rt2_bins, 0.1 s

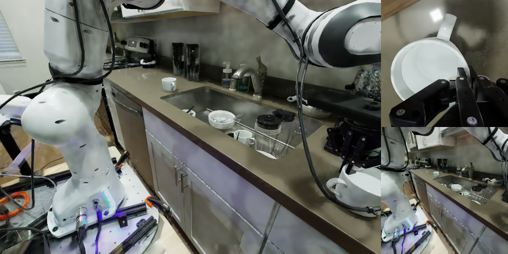R 439 -493 60, -4 -8 -100, 43 90 -9, 8. Camera -13 -495 337, 54 68 -49, 78 -63 -1

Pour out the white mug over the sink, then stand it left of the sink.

0 128 128 129 128 128 128 255
